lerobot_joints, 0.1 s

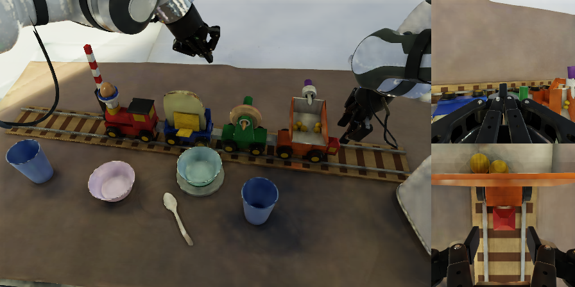R joints 39 7 -30 -122 21 129 -88, 553 -261 113, 1 20 -98, 100 -8 -1, 56. L joints -156 -27 121 -95 12 133 -29, 665 93 245, 27 -37 -89, -7 -93 37, 1. Camera 9 2 705, 63 8 -77, 9 -100 -3
{"right_j1.pos": 39.3, "right_j2.pos": 7.4, "right_j3.pos": -30.4, "right_j4.pos": -121.7, "right_j5.pos": 20.8, "right_j6.pos": 128.9, "right_j7.pos": -87.5, "right_grip.pos": 64, "left_j1.pos": -156.3, "left_j2.pos": -26.7, "left_j3.pos": 121.2, "left_j4.pos": -95.1, "left_j5.pos": 12.2, "left_j6.pos": 132.9, "left_j7.pos": -29.4, "left_grip.pos": 1}

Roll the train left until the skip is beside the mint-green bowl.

{"right_j1.pos": 39.3, "right_j2.pos": 7.4, "right_j3.pos": -30.4, "right_j4.pos": -121.7, "right_j5.pos": 20.8, "right_j6.pos": 128.9, "right_j7.pos": -87.5, "right_grip.pos": 64, "left_j1.pos": -156.1, "left_j2.pos": -27.5, "left_j3.pos": 122.6, "left_j4.pos": -94.7, "left_j5.pos": 13.7, "left_j6.pos": 132.2, "left_j7.pos": -29.5, "left_grip.pos": 0}
